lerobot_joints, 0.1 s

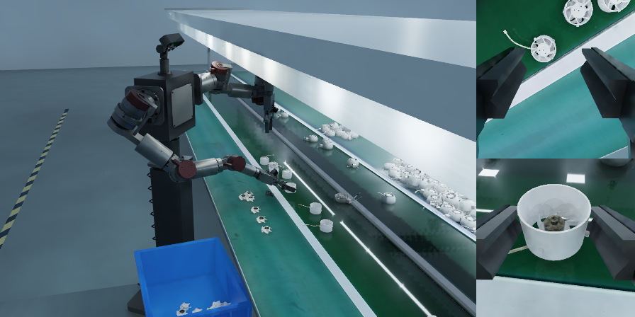R joints 142 -97 -127 -46 14 31 16, 539 83 50, 67 56 -48, 64 -77 0, 52. L joints 22 35 -51 -114 -93 120 -70, 319 467 209, 1 0 -100, -1 -100 0, 44. Camera 934 -1742 871, -32 88 -34, 94 34 0
{"right_j1.pos": 142.0, "right_j2.pos": -97.5, "right_j3.pos": -126.9, "right_j4.pos": -46.4, "right_j5.pos": 13.7, "right_j6.pos": 30.6, "right_j7.pos": 15.8, "right_grip.pos": 63, "left_j1.pos": 21.7, "left_j2.pos": 35.0, "left_j3.pos": -50.8, "left_j4.pos": -113.8, "left_j5.pos": -92.5, "left_j6.pos": 120.2, "left_j7.pos": -70.1, "left_grip.pos": 54}

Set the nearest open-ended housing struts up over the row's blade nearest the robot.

{"right_j1.pos": 141.6, "right_j2.pos": -97.3, "right_j3.pos": -126.2, "right_j4.pos": -48.3, "right_j5.pos": 12.8, "right_j6.pos": 32.2, "right_j7.pos": 16.1, "right_grip.pos": 52, "left_j1.pos": 20.2, "left_j2.pos": 35.2, "left_j3.pos": -50.8, "left_j4.pos": -113.3, "left_j5.pos": -93.5, "left_j6.pos": 121.2, "left_j7.pos": -70.4, "left_grip.pos": 40}
